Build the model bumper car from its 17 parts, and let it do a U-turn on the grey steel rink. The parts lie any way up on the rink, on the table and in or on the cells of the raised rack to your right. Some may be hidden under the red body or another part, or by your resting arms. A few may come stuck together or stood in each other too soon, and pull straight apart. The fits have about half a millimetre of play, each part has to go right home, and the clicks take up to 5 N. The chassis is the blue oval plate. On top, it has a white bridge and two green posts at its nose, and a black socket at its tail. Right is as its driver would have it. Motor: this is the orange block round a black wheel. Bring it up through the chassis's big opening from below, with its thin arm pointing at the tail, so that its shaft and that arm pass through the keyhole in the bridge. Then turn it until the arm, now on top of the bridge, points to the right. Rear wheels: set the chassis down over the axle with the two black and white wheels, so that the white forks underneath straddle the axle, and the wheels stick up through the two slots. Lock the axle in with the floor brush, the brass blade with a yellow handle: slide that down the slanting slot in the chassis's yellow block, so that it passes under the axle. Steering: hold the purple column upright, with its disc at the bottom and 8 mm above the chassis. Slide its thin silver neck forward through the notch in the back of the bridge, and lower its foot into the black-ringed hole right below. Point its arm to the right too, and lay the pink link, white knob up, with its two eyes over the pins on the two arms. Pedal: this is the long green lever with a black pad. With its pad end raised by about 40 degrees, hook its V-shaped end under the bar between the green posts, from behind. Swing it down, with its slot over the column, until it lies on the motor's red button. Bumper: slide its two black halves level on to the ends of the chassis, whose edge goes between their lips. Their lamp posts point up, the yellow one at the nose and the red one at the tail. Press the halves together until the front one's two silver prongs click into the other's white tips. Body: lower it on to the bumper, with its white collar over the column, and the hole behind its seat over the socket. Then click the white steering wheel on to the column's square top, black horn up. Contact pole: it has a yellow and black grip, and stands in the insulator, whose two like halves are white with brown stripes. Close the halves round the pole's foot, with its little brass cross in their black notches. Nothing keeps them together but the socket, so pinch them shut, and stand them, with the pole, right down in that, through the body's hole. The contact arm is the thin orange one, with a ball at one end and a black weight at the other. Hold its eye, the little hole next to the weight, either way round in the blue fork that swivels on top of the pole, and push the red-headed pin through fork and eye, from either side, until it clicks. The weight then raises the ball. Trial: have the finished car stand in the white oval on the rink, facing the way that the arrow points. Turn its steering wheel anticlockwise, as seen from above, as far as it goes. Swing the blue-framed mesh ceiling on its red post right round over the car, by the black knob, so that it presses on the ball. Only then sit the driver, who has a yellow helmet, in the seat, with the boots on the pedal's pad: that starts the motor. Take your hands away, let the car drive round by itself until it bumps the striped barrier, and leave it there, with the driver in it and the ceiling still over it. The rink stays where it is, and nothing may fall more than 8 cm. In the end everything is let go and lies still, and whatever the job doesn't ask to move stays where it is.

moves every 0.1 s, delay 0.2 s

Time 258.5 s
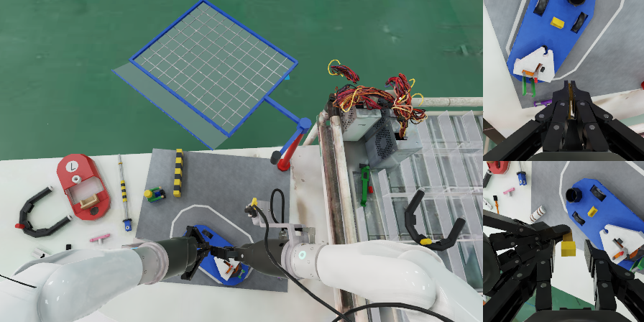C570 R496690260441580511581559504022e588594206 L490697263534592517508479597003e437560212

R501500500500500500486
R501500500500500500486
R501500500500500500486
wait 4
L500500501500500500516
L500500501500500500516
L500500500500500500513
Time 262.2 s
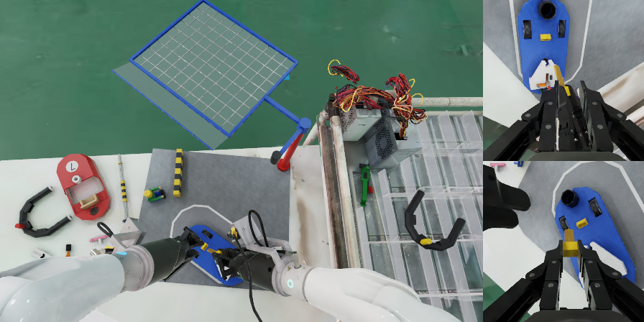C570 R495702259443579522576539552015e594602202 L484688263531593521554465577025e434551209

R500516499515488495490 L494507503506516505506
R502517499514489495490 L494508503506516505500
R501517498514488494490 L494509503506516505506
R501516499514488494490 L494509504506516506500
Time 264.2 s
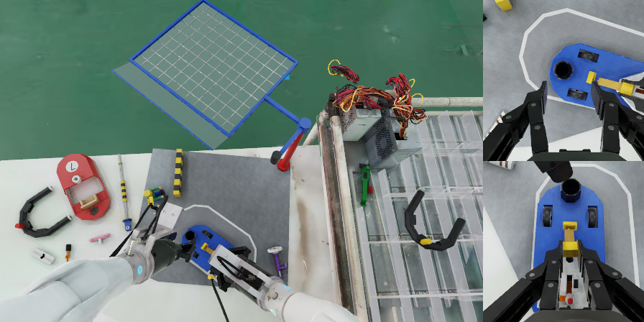C570 R492718259447577536555499583015e592613198 L473709269521594528591491460050e428569212

L498510501503510504500
L501507501502506502500e495512499
L501508501e494514499
L498508503500502501500
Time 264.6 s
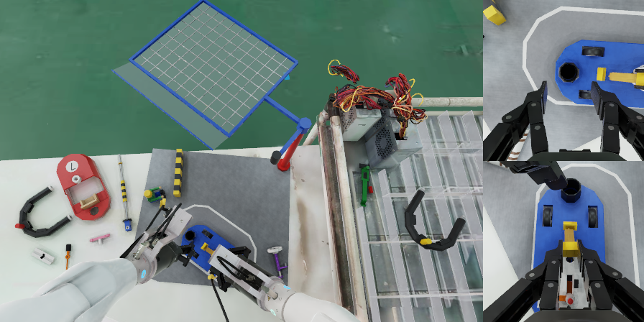C570 R492718259447577536555499583016e592613198 L472713269520594528584498446050e429573212

L498508503500502501500
L499507502
L500505501500501501500
L501502501
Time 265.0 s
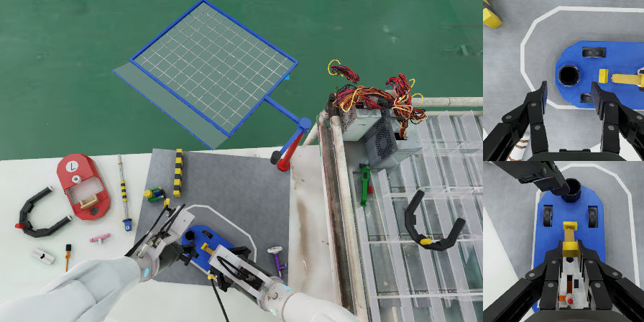C570 R492718259447577536555499583016e592613198 L472716270520594528583499445050e428577212

hold
hold
hold
L502507501500501500492
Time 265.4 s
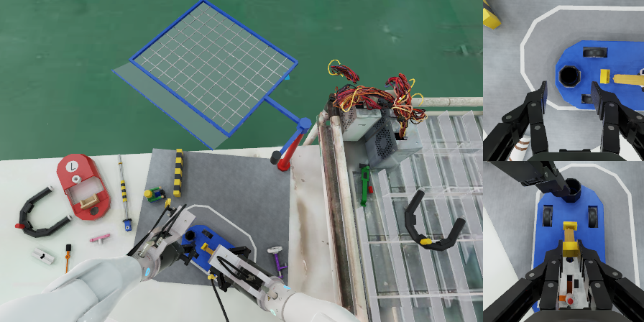C570 R492718259447577536555499583016e592613198 L472717270520594528583500444050e428579212

L504512503500501499492
L504511501500501499494
L502509501
L502508503
L503507503
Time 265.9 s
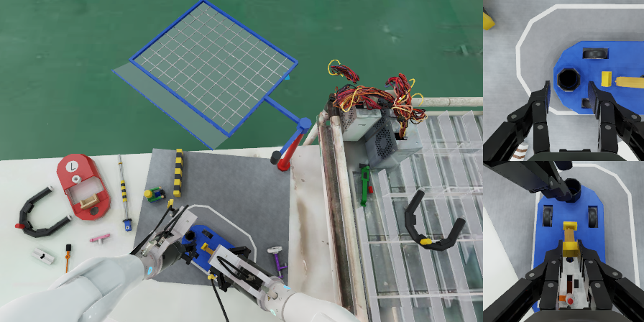C570 R492718259447577536555499583016e592613198 L473721271521594528582499442043e429583212

L503506502
L502506501e498511498
L502505501e497511498
L499505501
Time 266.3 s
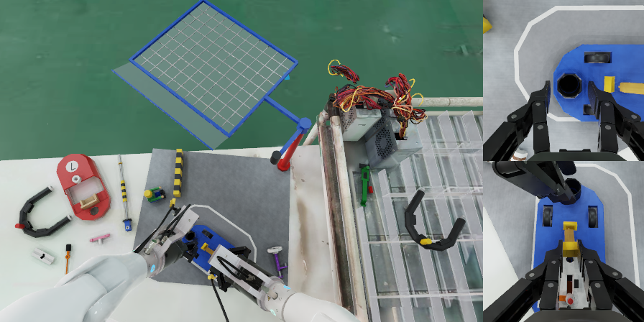C570 R492718259447577536555499583016e592613198 L474723272521594528582499442043e429586212

L498504502
L499503501500500501460
L500501501500500500460
L500500500500500500469
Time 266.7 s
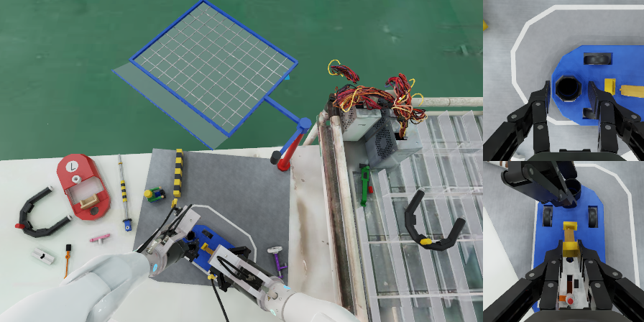C570 R492718259447577536555499583016e592613198 L474725272521594528582499443031e429588212

L499500500500499500472
L499500500500500500472
L499500500500501500472
hold
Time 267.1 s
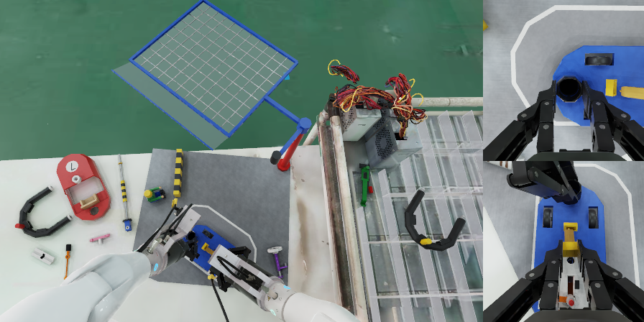C570 R492718259447577536555499583016e592613198 L474725272521594528582499442029e429589212

hold
hold
hold
hold
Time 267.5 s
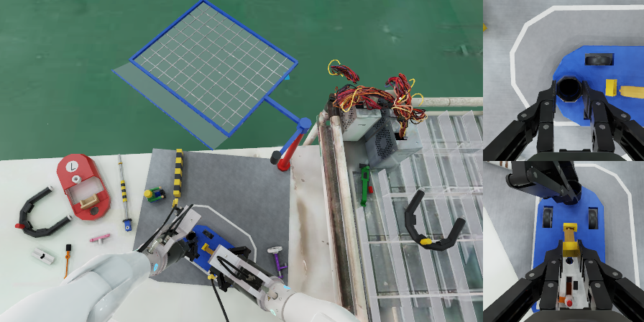C570 R492718259447577536555499583016e592613198 L474725272521594528581499442029e429589212

hold
hold
hold
hold
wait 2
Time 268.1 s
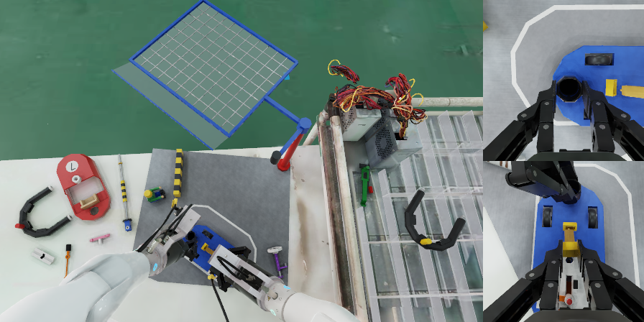C570 R492718259447577536555499583016e592613198 L474725272521594528582499442029e429589212

R499502501500502500490
R499504502499504500490
R499503500
hold
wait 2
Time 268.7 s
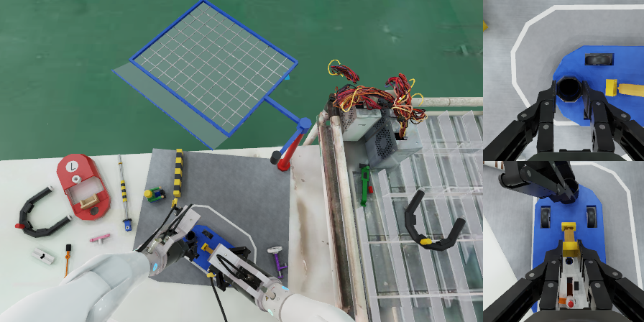C570 R492719260448577537558500581016e591614197 L474725272521594528582499442029e429589212

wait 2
R498501501501499500490
R497503502
R496504502501499500490
R496504501
R496504501
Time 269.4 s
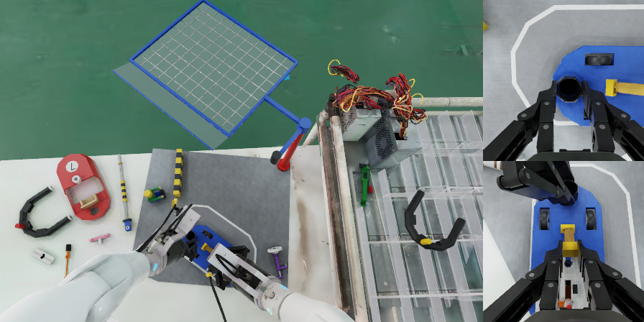C570 R492719261448577537558499582016e590615197 L474725273521594528582499442029e429589212

R495503502
R496503502
R496503502
R496503502
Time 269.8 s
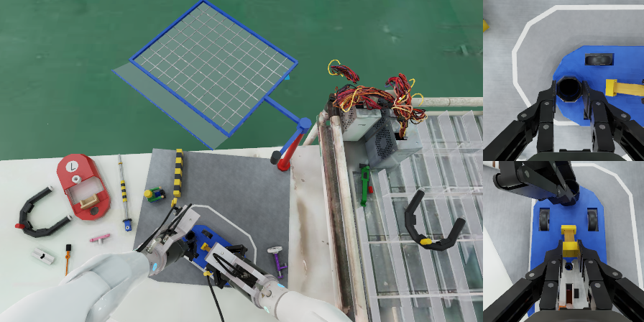C570 R490721261448577537557499582016e588616198 L474725273521594528582499442029e429589212

R496503503
R497501502
R498500501
hold
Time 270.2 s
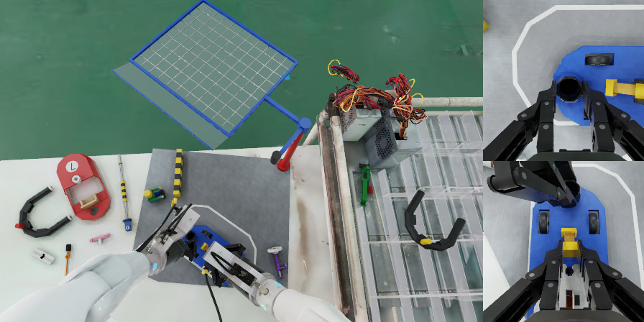C570 R489722262448577537557499582016e587616198 L474725273521594528582499442029e429589212

hold
R497502502
R495504503
R496502502
R496502502
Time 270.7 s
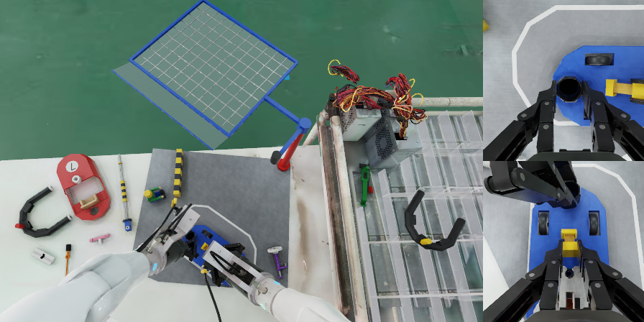C570 R488723263448577537557499582016e585617199 L474725273521594528582499442029e429589212

R495503503
R495503503
R495503503
R495503503
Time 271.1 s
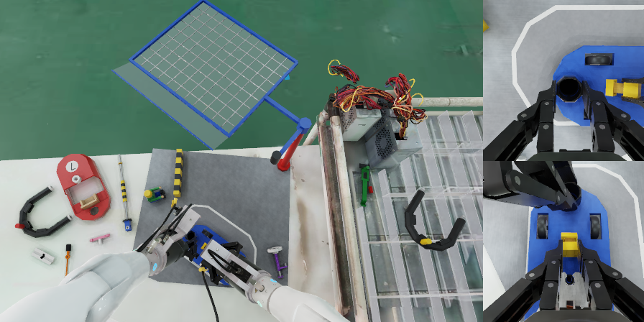C570 R487725263449577537557499582016e583617199 L474725273521594528582499442029e429589212

R496502503
R497501501
L503500499
L503500498
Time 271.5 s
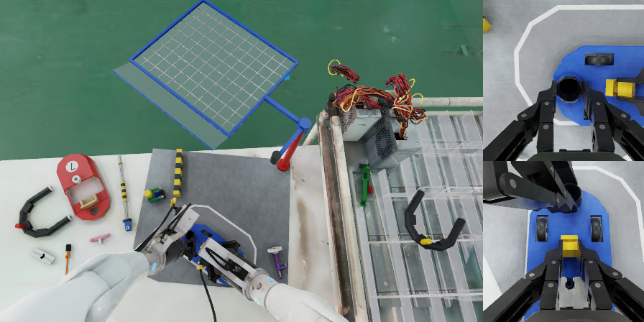C570 R486725264448577537557499582016e582618200 L473725273521594529582500442029e429589212

L503500498
L503500498
L503500498
L503500498
L503500498
L503500498
L503500498
L503500498
L503501498
L503501498
R500501500500500500514 L503500498
R500501500500500500510 L503500498
R500501500500500500507 L503500499
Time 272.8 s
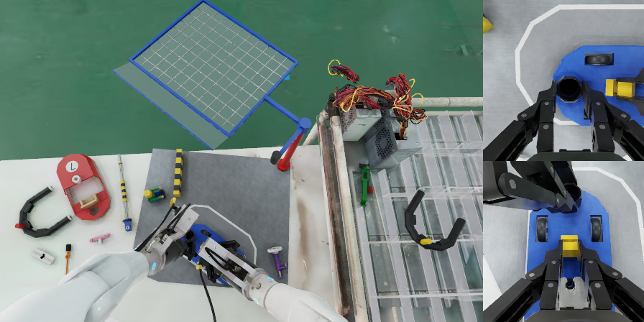C570 R486725264448577537557499582017e582618200 L473725273520594528582500442029e429589212

R500501498
R500501498
R500502498
R503496495
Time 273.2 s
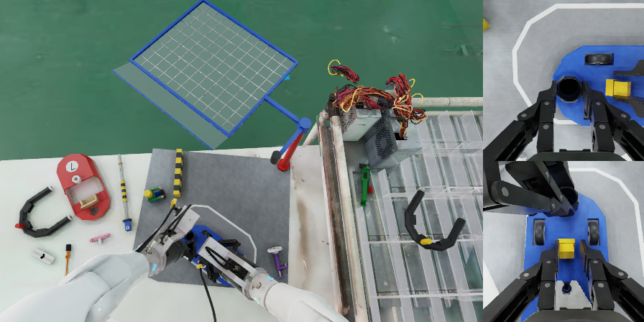C570 R486725265448577538558499582024e582617199 L474725272521594528582499442029e429589212

R507490493
R515483492
R519478492 L497500502
R514486496 L497500502
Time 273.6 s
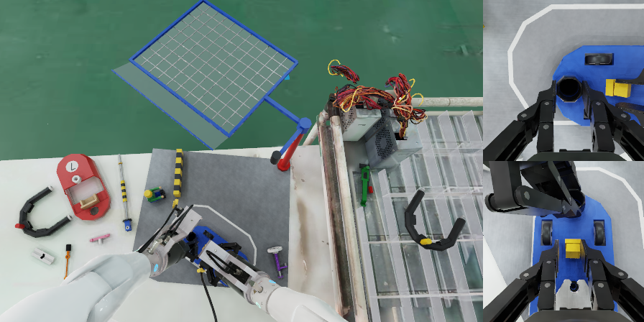C570 R487722262448577537557500582024e585616199 L475725272521594528581499442029e429589212

R508496502 L497500502
R503500502 L497500502
R502500501 L497500502
R502500501 L497500502
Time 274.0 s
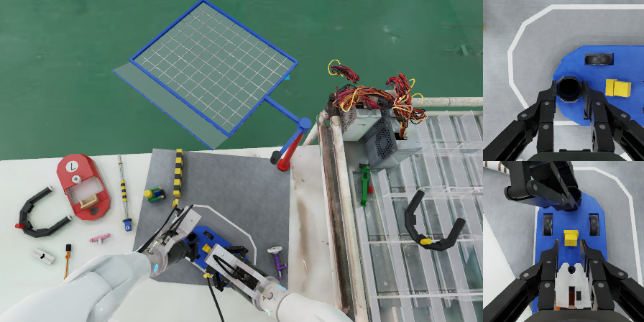C570 R490718260448577537557499582024e590614198 L475725272521594528581499442029e429589212

R502500501 L497500502
R502500501 L498500501
R502500501 L498500500
R502500501 L498500500
R502500501 L498500501
L498500501
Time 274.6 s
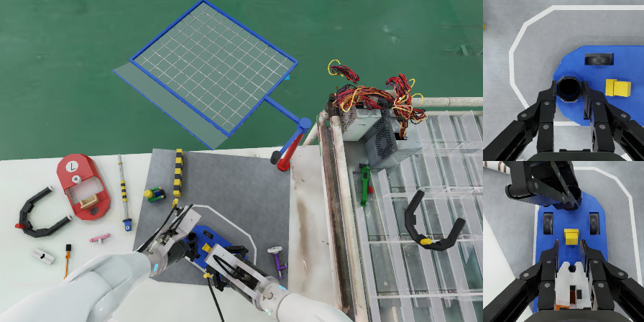C570 R491718260448577537557499582024e590614198 L475725272521594528582499442029e429589212

L497500501
L498500500
L498500500
L498500500
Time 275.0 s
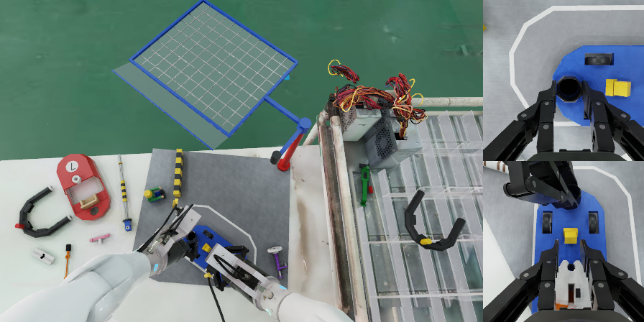C570 R491718260448577537557499582024e590614198 L475725272521594528581499442029e429589212

L498500500
L498500500
L498500500
L497500501
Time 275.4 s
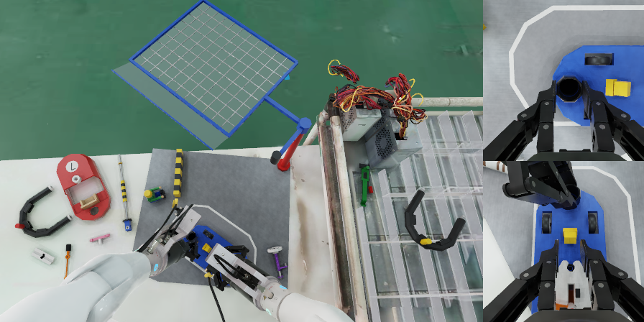C570 R491718260448577537557499582024e590614198 L475725272521594528582499442029e429589212

L498500501
L498500500
L498500500
L498500500
L498500501
